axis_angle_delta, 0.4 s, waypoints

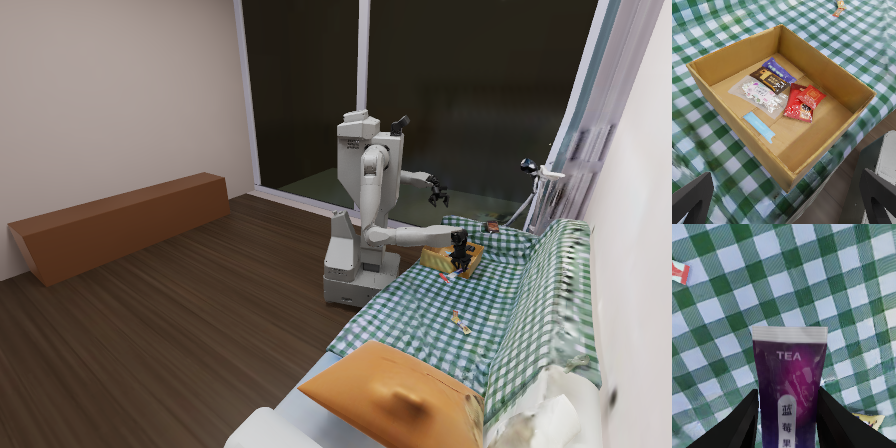R 550 -393 193, 21 6 -98, 78 -61 13, 35. L 427 193 322, 33 -75 -57, -88 -46 9, 89. Base. Camera 315 -1975 1154, -26 86 -43, 96 29 0

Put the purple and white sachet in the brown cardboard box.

right position: -1.7 14.3 2.6; rotation: -0.17 -0.19 0.97 26.1; gripper: 2.9
left position: 0.0 0.0 0.0; rotation: -0.48 0.86 0.16 0.1
base: 0.0 0.0 0.0
